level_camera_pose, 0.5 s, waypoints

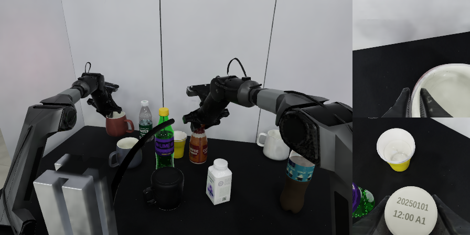R 74 334 685, -22 77 59, 94 0 35, 36. L -284 398 917, 2 84 53, 94 16 -29, 9. Camera 512, 0 41 91, 100 0 0
R518583421478577559594500535036 L429599479502584553594516471009

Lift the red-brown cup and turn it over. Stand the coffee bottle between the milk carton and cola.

R545582413505577564600500491000 L439577451538581544592464487000
